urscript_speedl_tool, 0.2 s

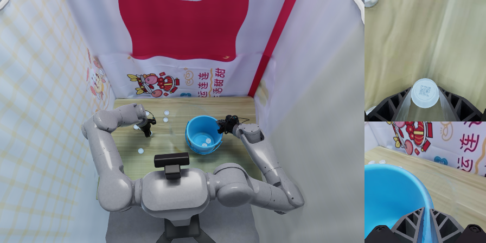R 183 1073 602, -56 54 63, 79 12 60, 4. L -239 1216 604, 14 99 3, 29 -1 -96, 31. Camera 1248, -2 87 49, 100 2 0

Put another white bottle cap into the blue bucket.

speedl(in_tool([0.000, 0.000, 0.000, 0.00, 0.00, 0.00]), a=5) # right
rq_move(255) # right
speedl(in_tool([0.146, 0.068, -0.148, 0.14, 0.01, 0.02]), a=5) # left
rq_move(189) # left
